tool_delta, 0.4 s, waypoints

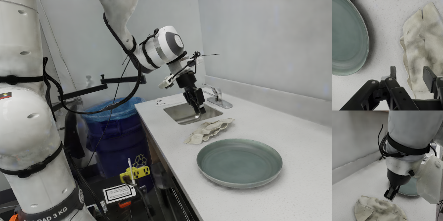R 93 277 764, 26 95 -18, -31 26 92, 44. Camera 404, -5 31 95, 99 16 0

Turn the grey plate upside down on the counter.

R522455523512494500499
